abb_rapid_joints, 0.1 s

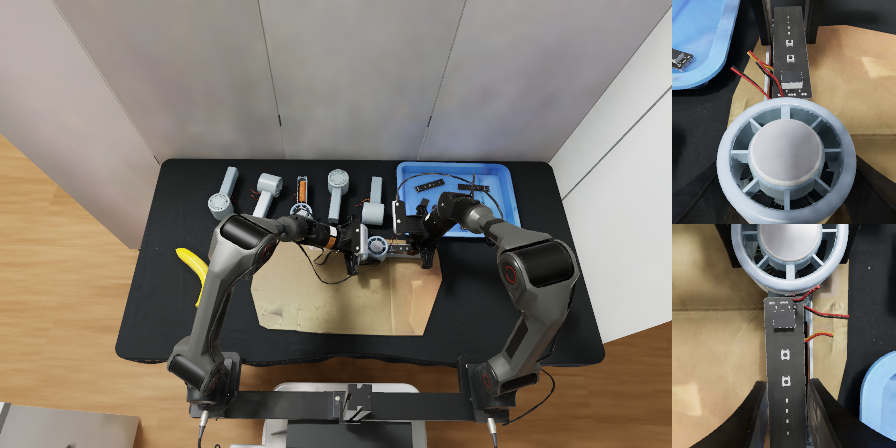R joints 16 108 -63 19 46 -87, 319 -156 61, 0 26 -97, 100 1 0, 20. L joints -30 134 -70 83 -48 -36, 323 -65 30, 0 -84 -54, -100 0 -1, 59. Camera -110 30 1013, 46 1 -89, 2 -100 0
T_ROB_R: MoveAbsJ [16.2,108.4,-62.7,18.7,45.6,-86.8], vmax, fine, tool0;
T_ROB_R: g_MoveTo 19.5;
T_ROB_L: MoveAbsJ [-30.0,133.8,-70.2,83.3,-47.6,-35.9], vmax, fine, tool0;
T_ROB_L: g_MoveTo 58.9;

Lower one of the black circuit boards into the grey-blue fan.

T_ROB_R: MoveAbsJ [16.2,108.6,-62.2,18.8,44.1,-86.5], vmax, fine, tool0;
T_ROB_R: g_MoveTo 13.9;
T_ROB_L: MoveAbsJ [-30.2,134.1,-70.5,84.5,-47.4,-37.0], vmax, fine, tool0;
T_ROB_L: g_MoveTo 17.6;
